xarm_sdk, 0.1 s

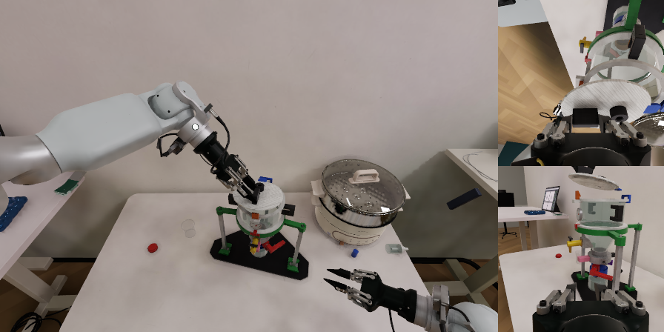R 394 -214 200, 48 84 -26, 87 -50 0, 28. L 509 -14 390, -29 -66 -69, 96 -21 -21, 38. Camera 100 -9 833, 76 2 -65, 2 -100 -1
right.set_servo_cartesian([393.7, -214.0, 200.2, -179.4, -74.8, 59.6])
right.set_gripper_position(267)
left.set_servo_cartesian([508.8, -13.5, 390.0, -163.0, 43.8, 89.9])
left.set_gripper_position(358)

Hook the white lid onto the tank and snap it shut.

right.set_servo_cartesian([393.5, -214.0, 200.3, -179.7, -74.7, 59.9])
right.set_gripper_position(278)
left.set_servo_cartesian([511.4, -18.4, 384.0, -163.0, 43.4, 89.0])
left.set_gripper_position(0)
